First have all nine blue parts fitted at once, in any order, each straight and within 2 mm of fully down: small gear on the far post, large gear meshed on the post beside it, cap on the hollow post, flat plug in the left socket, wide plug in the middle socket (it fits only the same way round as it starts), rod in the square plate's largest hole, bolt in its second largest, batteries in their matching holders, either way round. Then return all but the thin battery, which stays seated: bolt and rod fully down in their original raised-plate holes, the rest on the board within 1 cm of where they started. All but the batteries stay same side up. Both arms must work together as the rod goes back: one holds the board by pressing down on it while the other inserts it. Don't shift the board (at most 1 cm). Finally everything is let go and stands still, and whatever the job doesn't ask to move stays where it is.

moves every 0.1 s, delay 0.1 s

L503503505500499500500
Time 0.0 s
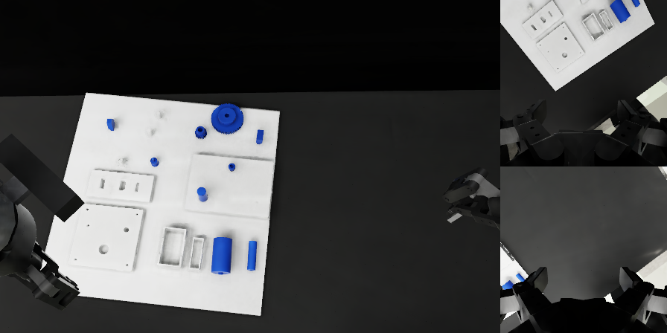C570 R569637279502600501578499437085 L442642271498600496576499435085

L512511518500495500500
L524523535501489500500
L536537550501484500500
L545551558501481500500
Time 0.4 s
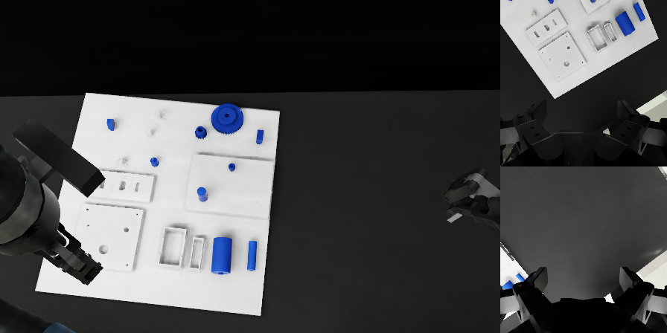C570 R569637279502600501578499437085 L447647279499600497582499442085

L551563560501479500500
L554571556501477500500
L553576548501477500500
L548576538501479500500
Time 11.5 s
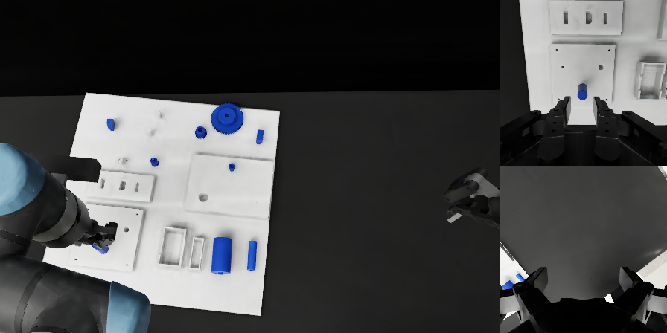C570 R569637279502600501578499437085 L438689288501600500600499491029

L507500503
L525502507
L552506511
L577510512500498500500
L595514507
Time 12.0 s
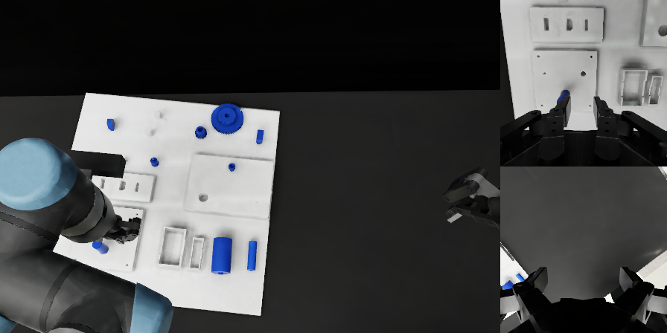C570 R569637279502600501578499437085 L450690291501600500600499491029

L603516499500497500500
L603516490
L593515483500498501500
L575513481
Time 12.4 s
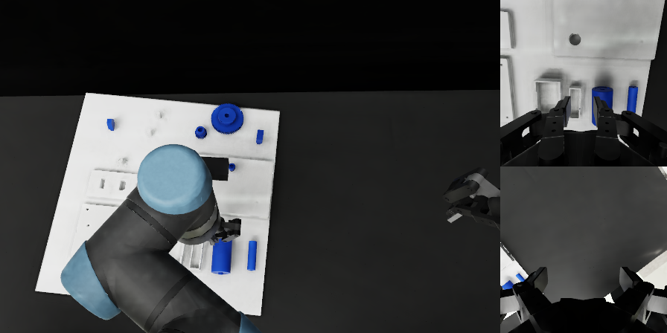C570 R569637279502600501578499437085 L490696290501600500600499494029

L548509485500498501500
L522504493
L506501499
hold
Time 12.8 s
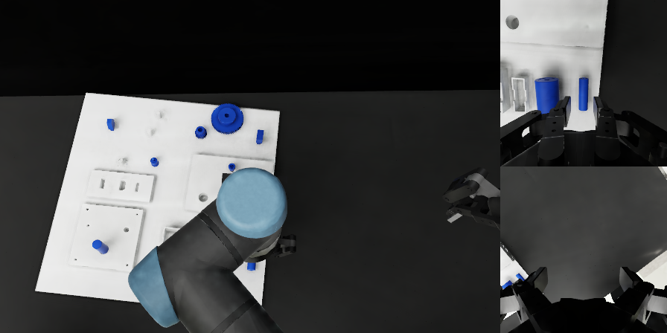C570 R569637279502600501578499437085 L502699286500600500600500496029

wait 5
L500502500
L500505500
L500507500500501500500
L500507500
L499507499
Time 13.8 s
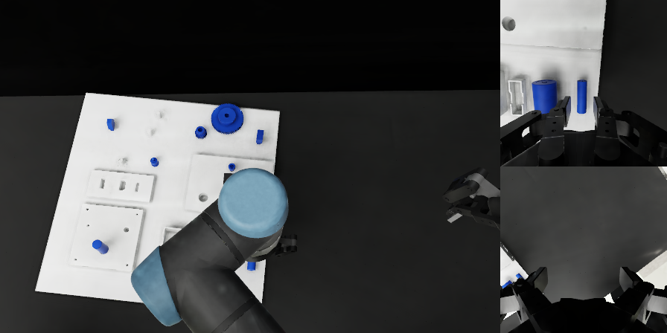C570 R569637279502600501578499437085 L503700287500600500600500495029

L499507499
L498506499
L499505499
L498505499
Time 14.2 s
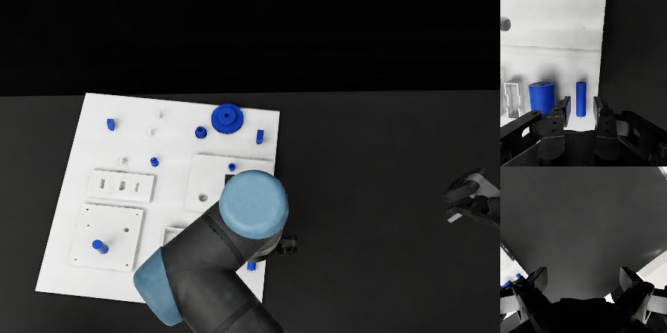C570 R569637279502600501578499437085 L503702287500600500600500495029

L498505499
L498504499
L498504498
L498504498
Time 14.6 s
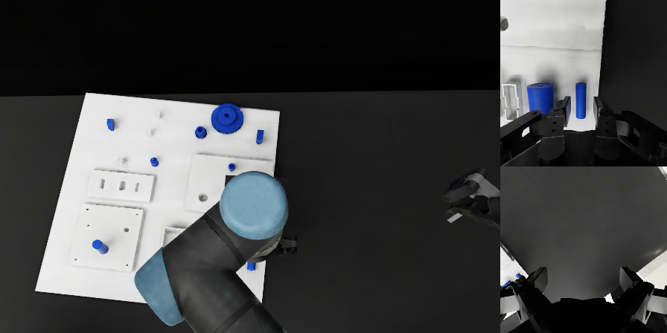C570 R569637279502600501578499437085 L503703287500600500600500495029

L498505498
L498504499
L498504499
L498504499
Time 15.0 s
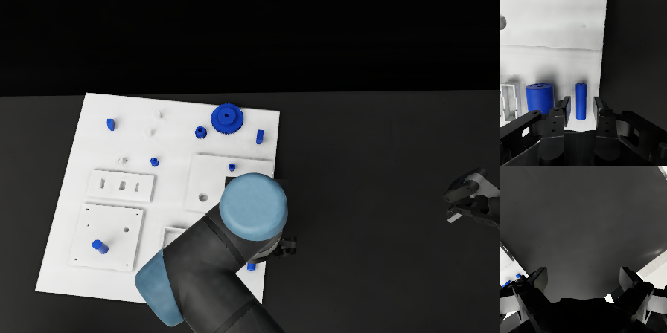C570 R569637279502600501578499437085 L503704287500600500600500495029

L498504499
L498504499
L498503499
L498503499
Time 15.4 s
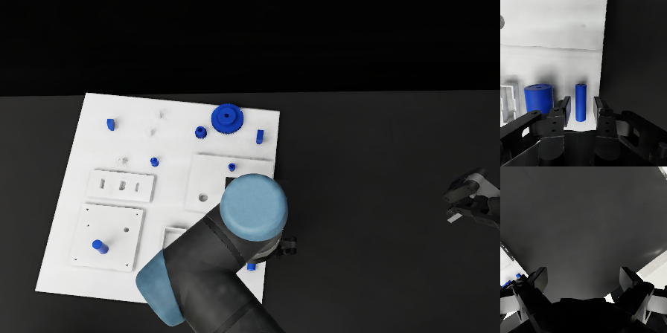C570 R569637279502600501578499437085 L503705287500600500600500495029

L498501498
L498501498500500500471
L498500499500500500471
L498500499500500500472
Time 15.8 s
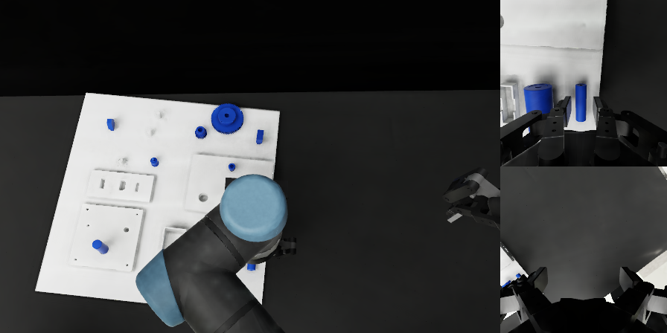C570 R569637279502600501578499437085 L503705287500600500600500495021

L499499499499500500487
L499499499500500500487
L499500500500500500487
hold
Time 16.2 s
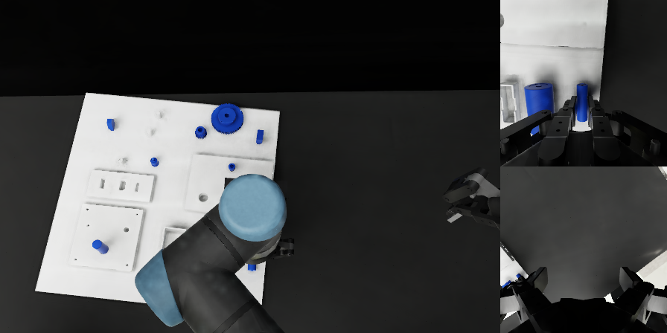C570 R569637279502600501578499437085 L502705286500600500600500495013

hold
hold
L500478500
L500456500
L501462500
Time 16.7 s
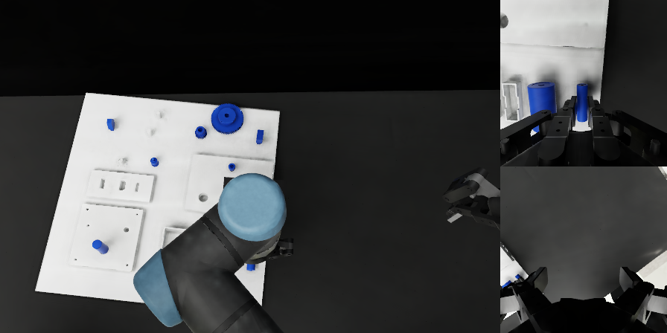C570 R569637279502600501578499437085 L502701286500600500600500495013

L501484500
hold
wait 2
L485501502500501500490
L452503505499503500490
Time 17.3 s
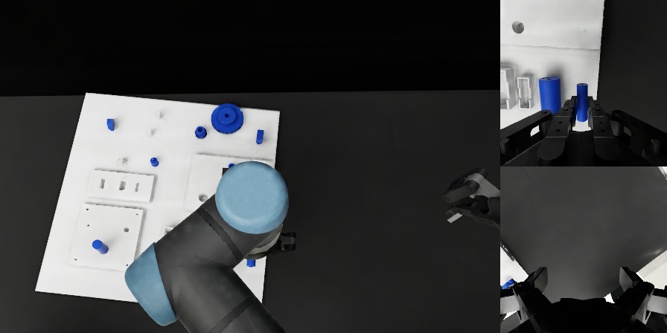C570 R569637279502600501578499437085 L501694286500600500600500495013

L423506505499504500490
L429506502499504500490
L462503499
L490501499
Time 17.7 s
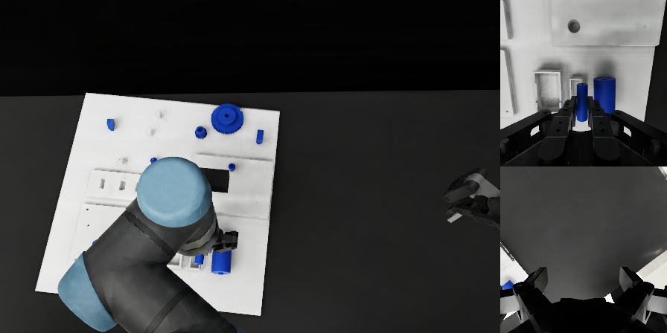C570 R569637279502600501578499437085 L479696287500600499600500490013

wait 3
L499503499
L499505500
L499507500
L500507500
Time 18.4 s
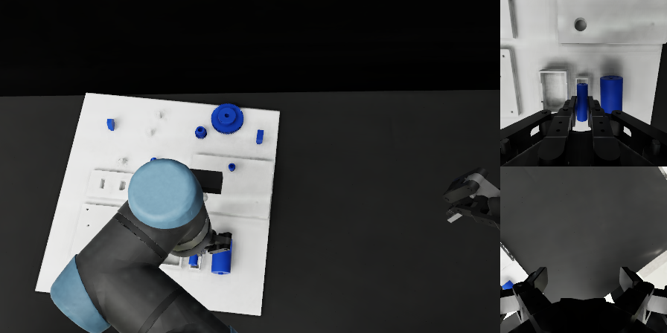C570 R569637279502600501578499437085 L478697287500600499600500490013

L499506499
L499505500
L499505500
L500505500
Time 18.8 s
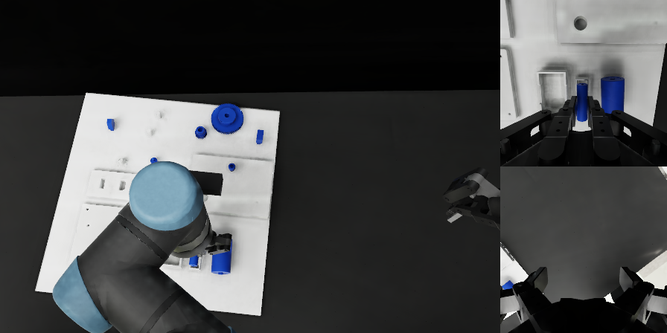C570 R569637279502600501578499437085 L478699287500600499600500490013

L500505499
L499504499
L499504500
L500504500
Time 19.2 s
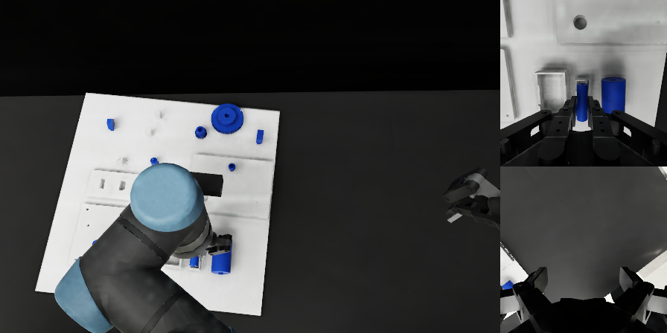C570 R569637279502600501578499437085 L478700287500600499600500490013

L500505500
L500504499
L499504500
L499504500
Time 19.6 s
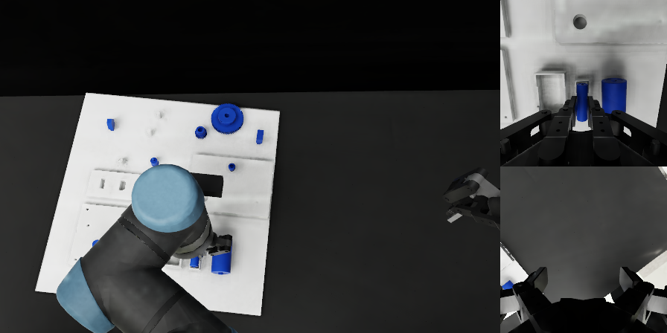C570 R569637279502600501578499437085 L478701287500600499600500490013

L499504500
L500503499
L500502499
L500503500
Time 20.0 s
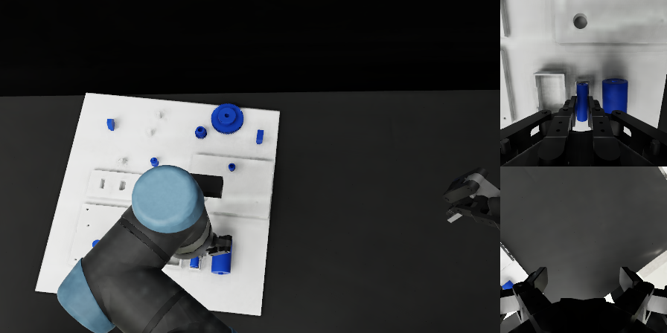C570 R569637279502600501578499437085 L478702287500600499600500490013

L500503500
L499503500
L499502499
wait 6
L500502500
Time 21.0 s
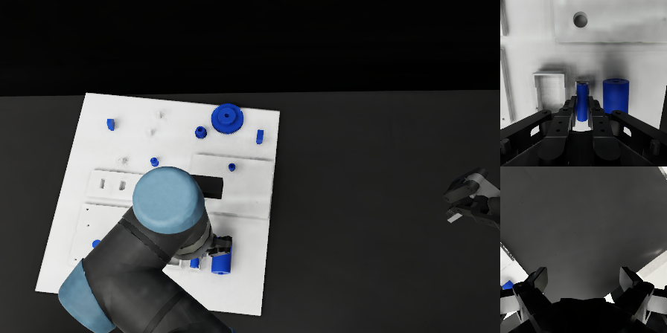C570 R569637279502600501578499437085 L478703287500600499600500490013

L500502501
L500502501
L500502500
hold
L500502500
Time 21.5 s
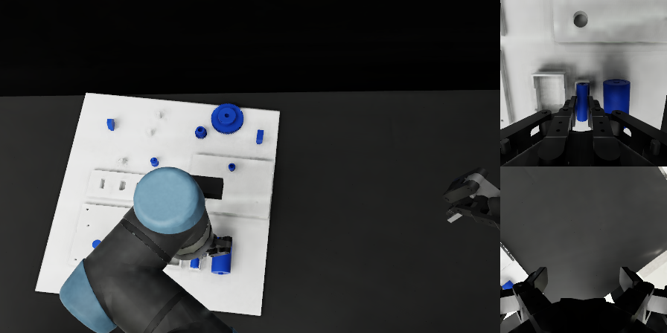C570 R569637279502600501578499437085 L478704287500600499600500490013

hold
hold
hold
hold
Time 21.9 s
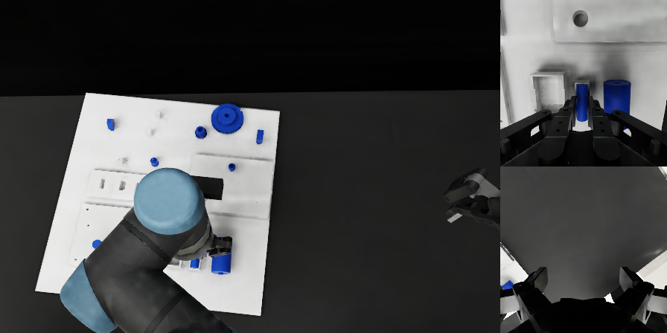C570 R569637279502600501578499437085 L478704287500600499600500490013

L500499500500500500514
L500499500500500500508
L500499500500500500508
hold
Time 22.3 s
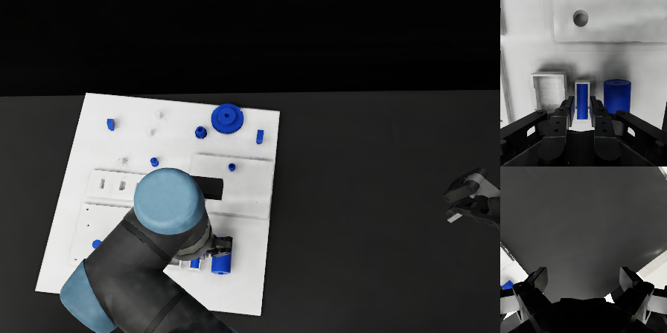C570 R569637279502600501578499437085 L478704287500600499600500490020

L500487501
L500476501
L501475501500500500522
L501483500500500500522
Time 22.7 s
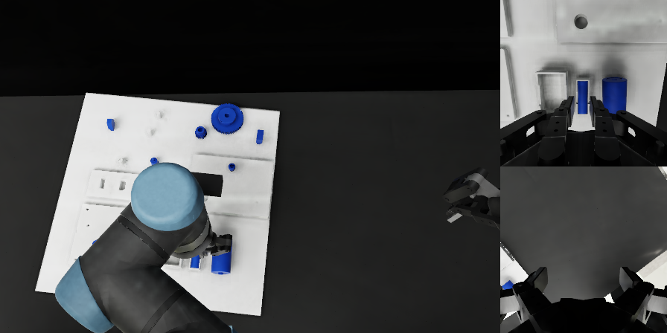C570 R569637279502600501578499437085 L478699287500600499600500490021

L501492501500500500521
L500496501500500499509
hold
hold
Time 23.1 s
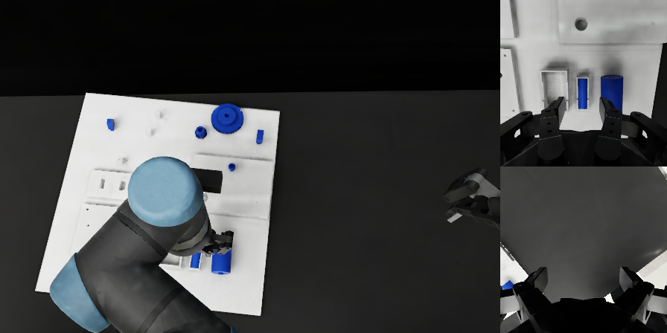C570 R569637279502600501578499437085 L478696287500600498600500490043

L512501499501498500500
L533505496502495500500
L541507494502494500500
L527505495501497500500
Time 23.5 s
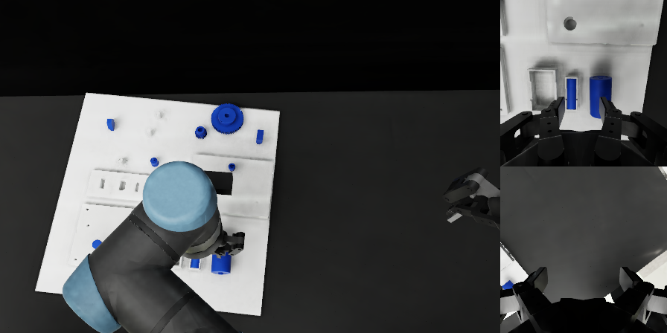C570 R569637279502600501578499437085 L487698286500600500600500495043

L509501499
hold
hold
hold
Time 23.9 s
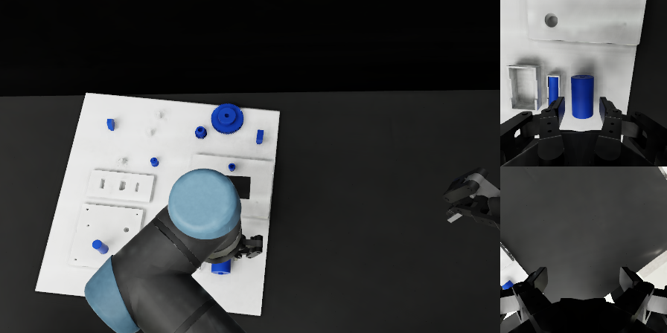C570 R569637279502600501578499437085 L489698285500600500600500496043

hold
L500503500
L500505500
L500506500
L500506500500499500500
L499506500
L499506500
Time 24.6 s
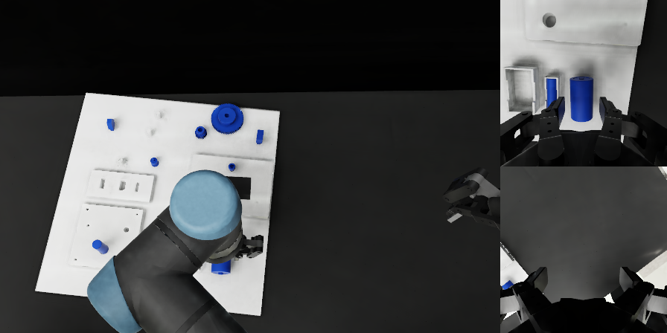C570 R569637279502600501578499437085 L490700286500600500600500496043

L499505499
L499504499
L499504499
L499504499
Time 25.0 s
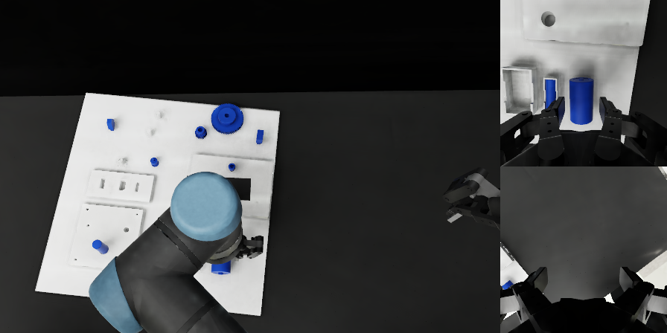C570 R569637279502600501578499437085 L490701286500600500600500496043

L499504499
L499504499
L499504499
L499504499
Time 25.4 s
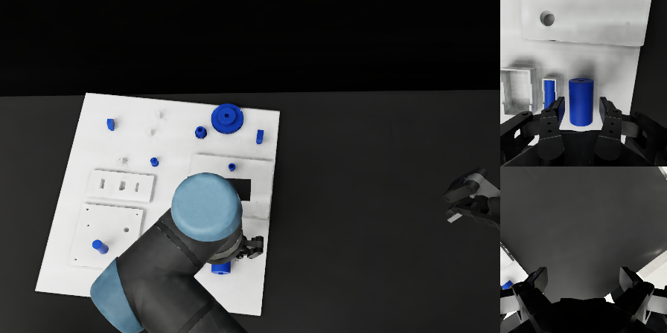C570 R569637279502600501578499437085 L490702286500600500600500496043

L499504499
L499504499
L499504499
L499503499
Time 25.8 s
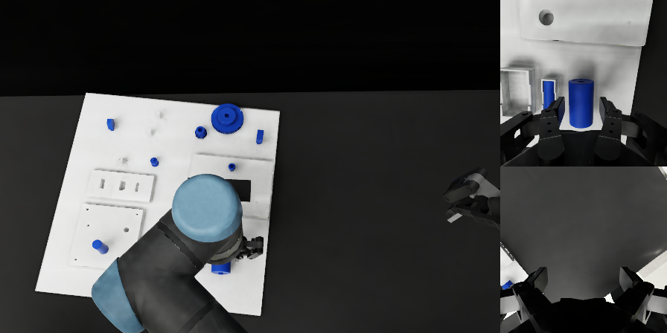C570 R569637279502600501578499437085 L490703286500600500600500496043

L499502499
L499501499
L499501499499500500460
L499500499499500500460
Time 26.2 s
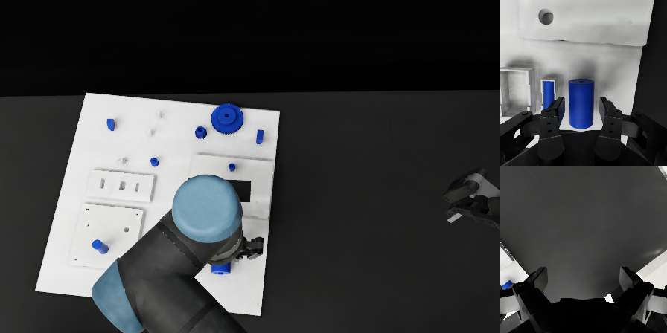C570 R569637279502600501578499437085 L490703286500600500600500496042

L499500500500500500460
L499499500500500500470
L500499500500500500469
L500499500500500500469
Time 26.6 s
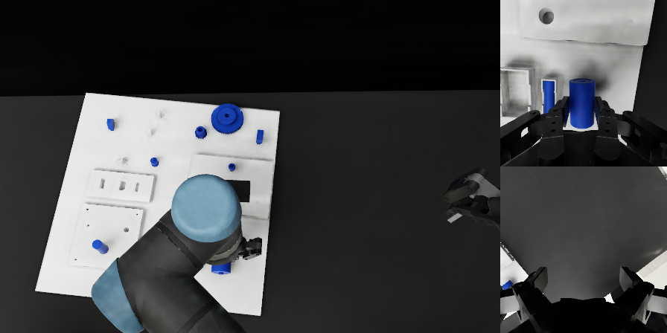C570 R569637279502600501578499437085 L489703286500600500600500496031

hold
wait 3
L500483500
L500466500
L501470500
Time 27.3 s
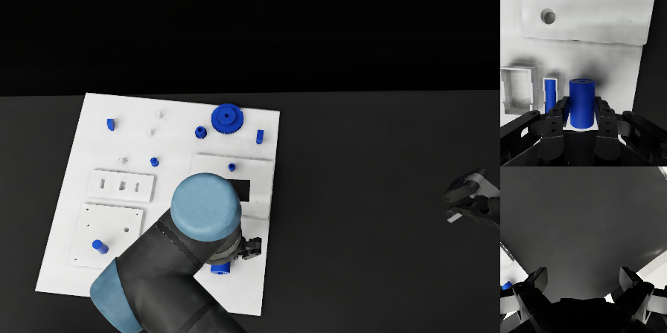C570 R569637279502600501578499437085 L489698285500600500600500496031

L501487500
hold
hold
L487501504
L458504510500503500490
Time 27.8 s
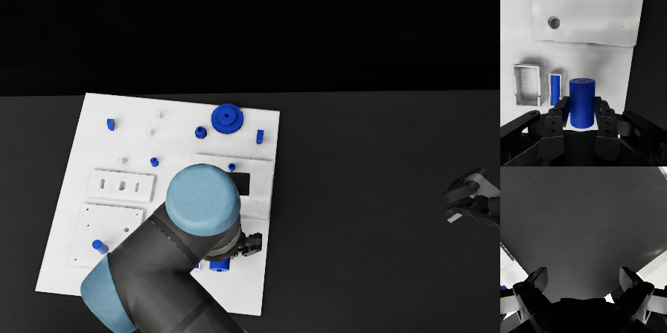C570 R569637279502600501578499437085 L489695286500600500600500496031

L431506513500506500490
L435506510500506500490
L465503504
L490501501
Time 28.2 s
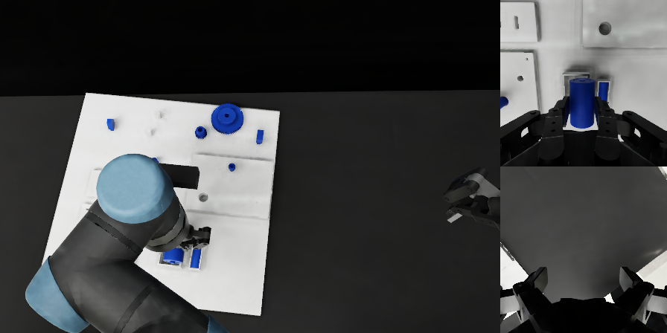C570 R569637279502600501578499437085 L468697289500600500600500490031

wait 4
L500501500
L500502500
L500503499501500500490
L500504499
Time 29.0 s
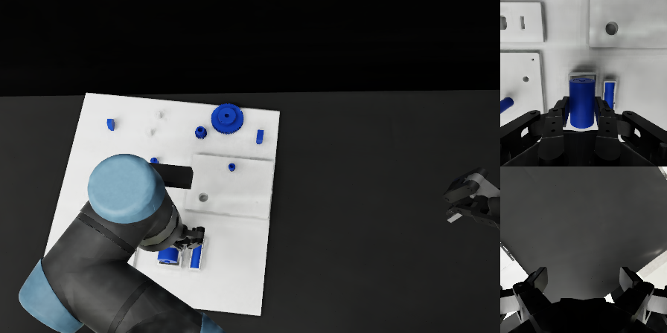C570 R569637279502600501578499437085 L468697289500600500600500490031

L500503499
L500503500
L500503500
L500503500
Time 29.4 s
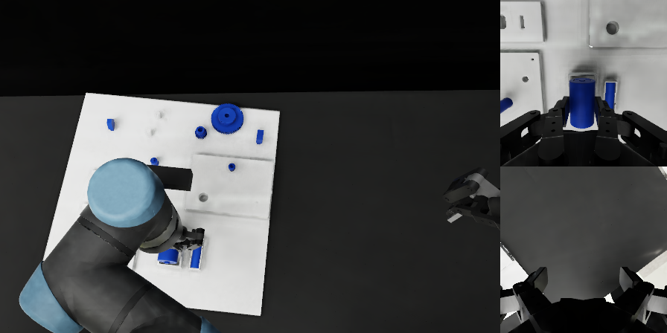C570 R569637279502600501578499437085 L468698289500600501600500490031

L500503500
L500503499
L500503499
L500503499
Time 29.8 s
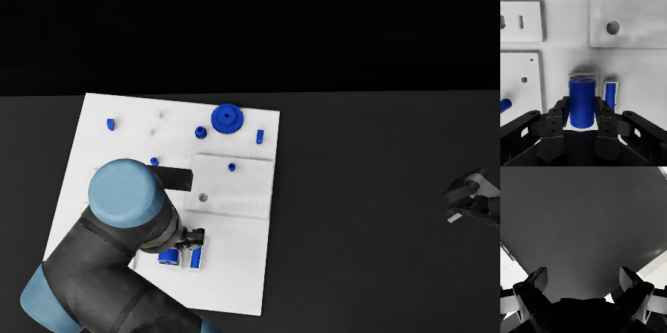C570 R569637279502600501578499437085 L468698289500600501600500490031

L500503500
L500503500
hold
hold
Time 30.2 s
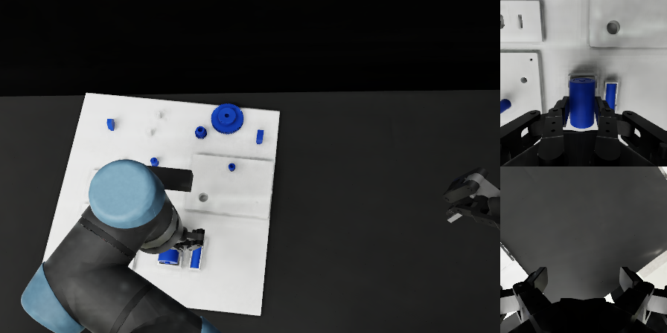C570 R569637279502600501578499437085 L468699289500600501600500490031

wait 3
L500502501
L500502501
L500502501
L500502500
L500503500
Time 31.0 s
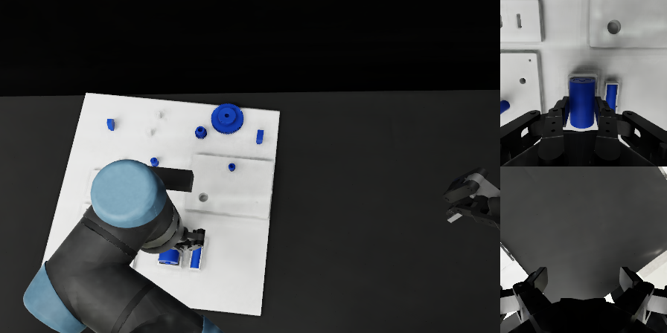C570 R569637279502600501578499437085 L468700289500600501600500490031

L500502500
L500502500
L500502500
L500503500
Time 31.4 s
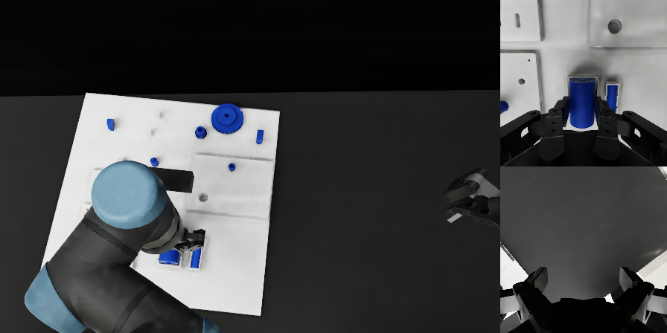C570 R569637279502600501578499437085 L468701289500600501600500490031

L500502501
L500502500
L500502500
L501503500
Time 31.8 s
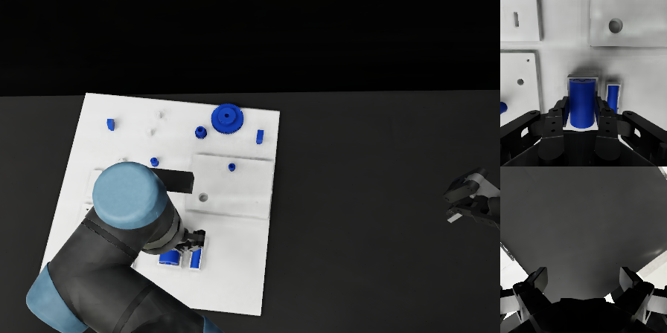C570 R569637279502600501578499437085 L468702289500600501600500490031

L501503501
L500502500
L500501500
L500501500
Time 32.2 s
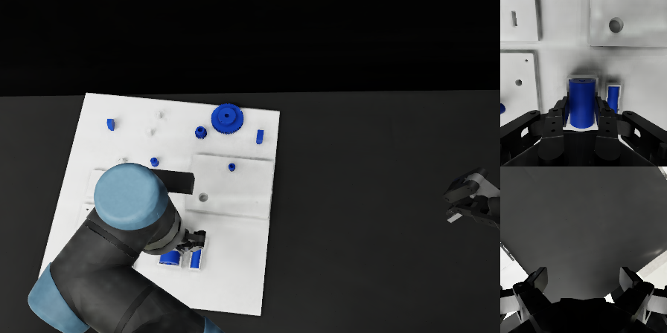C570 R569637279502600501578499437085 L468703289500600501600500490031

L500502501
hold
L500502500
hold
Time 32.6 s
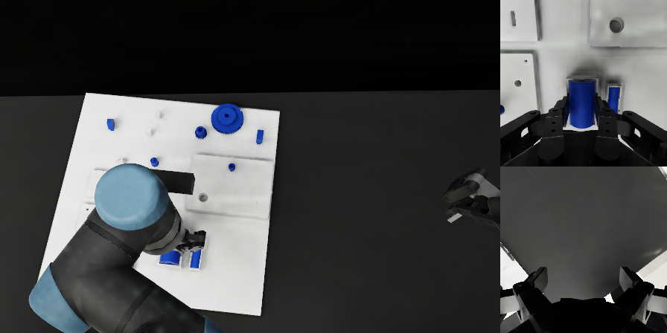C570 R569637279502600501578499437085 L468703289500600501600500490031

hold
hold
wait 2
L500501500500500500514
L500500500500500500512
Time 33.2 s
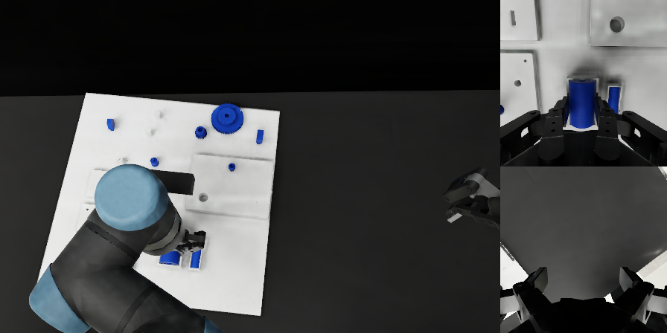C570 R569637279502600501578499437085 L468703289500600501600500490031

L500500500500500500512
L500499500500500500507
L501490500
L501481500
